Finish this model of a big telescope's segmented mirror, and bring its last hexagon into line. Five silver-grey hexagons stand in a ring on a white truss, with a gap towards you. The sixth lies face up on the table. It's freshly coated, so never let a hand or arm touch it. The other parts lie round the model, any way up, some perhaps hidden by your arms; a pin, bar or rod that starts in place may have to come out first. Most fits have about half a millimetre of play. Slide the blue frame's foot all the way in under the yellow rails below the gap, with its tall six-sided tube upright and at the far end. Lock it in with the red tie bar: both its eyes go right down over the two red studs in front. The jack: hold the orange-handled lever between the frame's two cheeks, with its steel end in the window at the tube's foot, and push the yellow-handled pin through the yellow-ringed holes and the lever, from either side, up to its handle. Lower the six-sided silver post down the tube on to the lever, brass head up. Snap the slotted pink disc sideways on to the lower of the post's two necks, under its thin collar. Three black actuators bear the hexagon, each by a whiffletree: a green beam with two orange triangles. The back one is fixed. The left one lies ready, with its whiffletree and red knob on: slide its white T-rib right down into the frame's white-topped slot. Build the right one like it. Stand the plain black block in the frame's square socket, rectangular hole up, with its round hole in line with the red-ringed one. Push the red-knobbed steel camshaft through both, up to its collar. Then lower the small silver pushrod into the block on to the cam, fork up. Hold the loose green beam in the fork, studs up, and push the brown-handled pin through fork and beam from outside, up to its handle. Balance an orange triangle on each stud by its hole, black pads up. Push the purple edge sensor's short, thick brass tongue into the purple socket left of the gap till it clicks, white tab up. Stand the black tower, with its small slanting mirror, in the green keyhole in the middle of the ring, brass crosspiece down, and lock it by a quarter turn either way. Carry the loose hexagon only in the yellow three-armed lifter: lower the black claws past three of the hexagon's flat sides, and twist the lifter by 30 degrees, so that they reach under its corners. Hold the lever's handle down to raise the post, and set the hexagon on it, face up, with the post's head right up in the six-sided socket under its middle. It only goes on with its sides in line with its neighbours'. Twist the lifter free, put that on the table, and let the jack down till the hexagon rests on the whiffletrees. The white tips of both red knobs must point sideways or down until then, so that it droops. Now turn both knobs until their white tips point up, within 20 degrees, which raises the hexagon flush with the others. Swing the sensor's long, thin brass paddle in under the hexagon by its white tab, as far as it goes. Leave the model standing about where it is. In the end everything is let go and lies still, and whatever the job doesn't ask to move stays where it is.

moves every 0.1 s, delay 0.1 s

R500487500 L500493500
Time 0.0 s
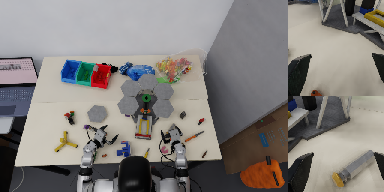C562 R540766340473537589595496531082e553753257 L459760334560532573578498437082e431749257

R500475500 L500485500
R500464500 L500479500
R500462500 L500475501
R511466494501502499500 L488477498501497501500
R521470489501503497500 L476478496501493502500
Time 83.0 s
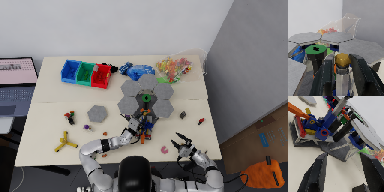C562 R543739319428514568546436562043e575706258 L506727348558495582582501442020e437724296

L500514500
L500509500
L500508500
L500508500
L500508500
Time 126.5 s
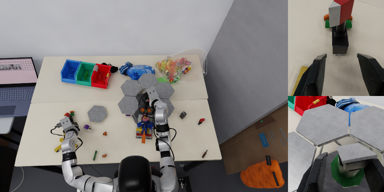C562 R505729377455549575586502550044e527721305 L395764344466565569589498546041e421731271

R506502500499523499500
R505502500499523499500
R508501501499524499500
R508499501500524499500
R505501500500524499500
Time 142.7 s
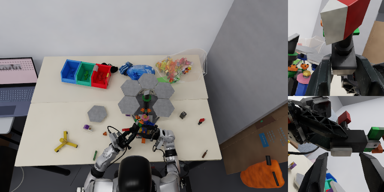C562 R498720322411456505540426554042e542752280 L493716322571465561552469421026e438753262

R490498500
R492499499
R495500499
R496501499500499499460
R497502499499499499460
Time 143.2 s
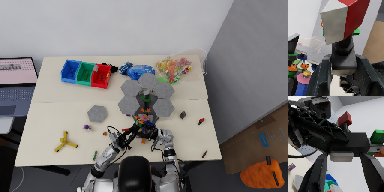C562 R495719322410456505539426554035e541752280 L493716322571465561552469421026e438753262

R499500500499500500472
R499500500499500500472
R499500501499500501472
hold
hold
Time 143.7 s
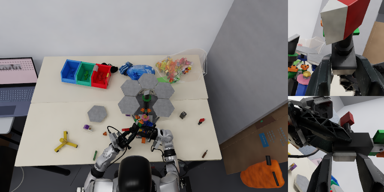C562 R495719322410457505539425554029e541752280 L493716322571465561553469421026e438753262

hold
hold
L501501500500501500514
L501501499500501500511
L501501499500501500508
L499501502
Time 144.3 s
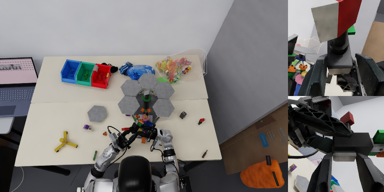C562 R495719322410456505539427556029e541752280 L494716322572464560551469420036e438753262

L499501502
L499501502
hold
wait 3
L496501497
L493503494
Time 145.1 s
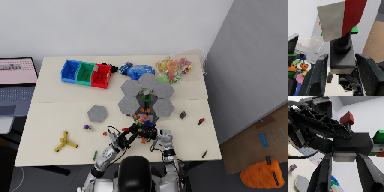C562 R495719322410456505539426555029e541752280 L493717322571465561552468421036e438753261

L490503491
L489501490
R509502488504501492490 L489501490
R519503476508502485490 L489501490
R515502479506501488490 L493499493
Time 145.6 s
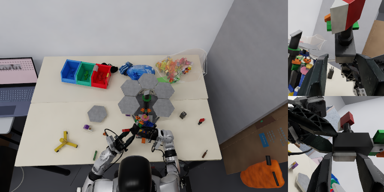C562 R497720320408462505535423553029e543752279 L490719318572466560551468420036e436752256

R512498478507500490490 L482499497502503505500
R513500476508500487490 L474501495502510511500
R512505472509500481490 L474502490502515515500
R509504472509499481490 L475498490502516514500
R503507475509499481490 L480498490501516514500e474466505
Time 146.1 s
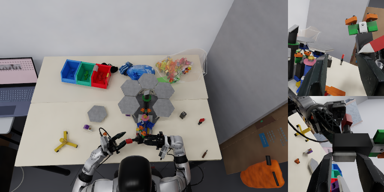C562 R503722309401485502514410541029e555749272 L482721315583476550545477414036e427744253

R499509478509500481490 L481500491500515515500
R492511485510502481490 L485503493498515516500
R488514491510503480490 L487505495496514516500
R486517502510505481490 L492508498493513516500
R486518511510507482490 L495510499492512515500
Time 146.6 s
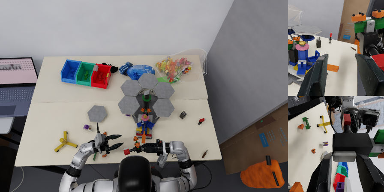C562 R500727301401515501486404525029e560746269 L477723311596501527527484405036e418731257

R491513511506505488490 L497508501493508510500
R496510513503505493490 L504507501493505507500
R500509515502504496490 L509506501494504507500
R501509517501504497490 L511505501495504507500
R501507513500503498490 L507503500495503505500
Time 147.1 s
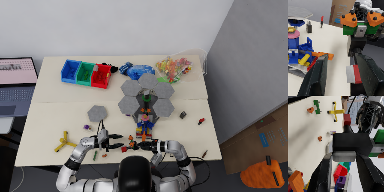C562 R497731306405530509472405515029e559745273 L479727311598517514518478404036e417725264

R501505510 L506502500497501503500
R501504509499502500490 L505501501
R501504509499502500490 L507499502
R501504509 L507498502
R500503508500502500490 L507498502500500499500
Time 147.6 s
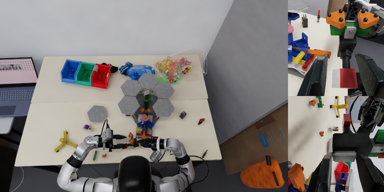C562 R497733309406532512470406515029e558745275 L483729310597522511516475404036e417725267

R500503507 L505498502
R500502505 L503497502
R501500504 L500496502
R501499503 L499495502
R501499502 L499495502
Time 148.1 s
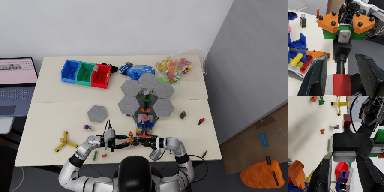C562 R497734311407533513469406514029e557745276 L485730310597522510516475405036e418726269

L499495502
L499496502
L498496502
L499498502
hold
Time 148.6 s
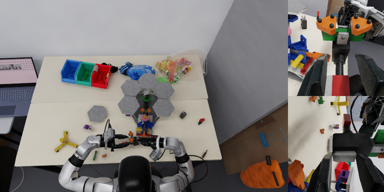C562 R497734311406533513469406514029e557745276 L485729311597521511516475404036e418726269

hold
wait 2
L506501500502502500500
L511503500503504500500
L513505500504504501500
L511507501
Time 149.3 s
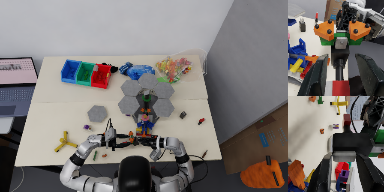C562 R497734311406532513470406515029e557745276 L487728311598520509513478403036e419726271

L509505501
L508504499
L508504499
L509504499
L509504499
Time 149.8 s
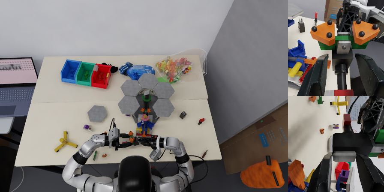C562 R497734311406532513470406515029e557745276 L490729311598520508513479403036e420728273

L506503499
L503502499
L502502499500501500464
L502501499500501500464
L502501499500501500475
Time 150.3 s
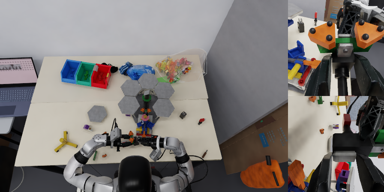C562 R497734311406532513470406515029e557745276 L492730312597521508513479403026e421729274

L502501499500501500475
L501501499500501500475
L501501498
hold
hold
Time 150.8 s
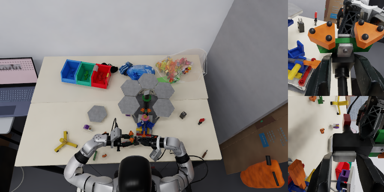C562 R497734311406532513470406515029e557745275 L492730312597521508513479403026e421729275

hold
hold
R499500500500500500514
R499499500500500500511
R499500500500500500509
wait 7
R505499499
R510497498
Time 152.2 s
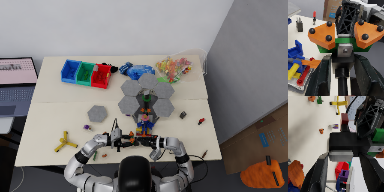C562 R497734311406532513470406515039e558745275 L492730311597521507512479403026e421729275

R514495498
R515494498
R514495499 L501503516502495504490
R514495499 L502506531503491507490
R511496499 L502508531503491508490
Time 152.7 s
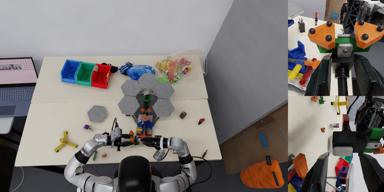C562 R502733310406533513469406515039e560744274 L492730314597522510514481403026e422729276

R510497502496503506500 L502515533502491510490
R509499505492505510500 L503517535502490512490
R509499507491506512500 L503515535503490511490
R510499508490507513500 L501519535502490513490
R511500508490508515500 L502520537503490514490
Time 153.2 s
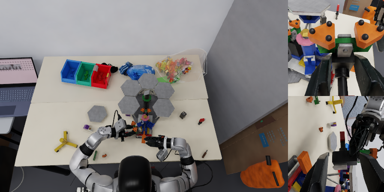C562 R505733312404525515479405524039e561745271 L494734328591534524529487405026e426728284

R510500507492507512500 L501516530503492512490
R511501508491508512500 L500517526503493511490
R513502509490510514500 L500516525503493511490
R515504511488513516500 L507513522503495508490
R517504512488514516500 L512511516503497505490
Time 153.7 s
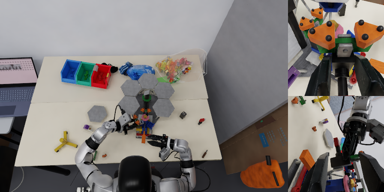C562 R509734315403510524500408540039e559748266 L494741340582547534541495409026e431727291

R518505513488514515500 L509506509502499502490
R518507513488515515500 L504500506503499502490
R519508513488516515500 L501497504503499501490
R520510513488516514500 L502496502
R520512514488517512500 L502496501
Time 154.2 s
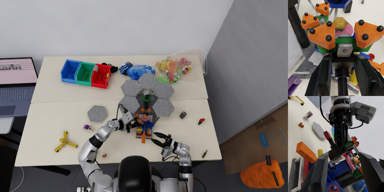C562 R515737320410495543530421553039e555752259 L496745342580549536543496410026e434728293

R521514514488517512500 L502496501
R521516513488518511500 L501497501
R522517512489518510500 L501497501
R522520511489519509500
R521519510489518508500
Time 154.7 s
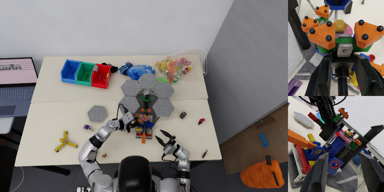C562 R523743326425490566556438554039e551754253 L497744343580548536543498410026e435728293

R516515507492513505500
R514512505494511503500
R512511504495510503500
R512512503494510503500
R510510502495509502500
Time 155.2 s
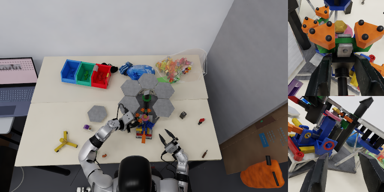C562 R529749329440493580571449548039e548755250 L497744343579549536543498410026e435728293

R507506501497506501500
R506505501497504501500
R506506500497504501500
R506507500497506501500
R507508500497506501500
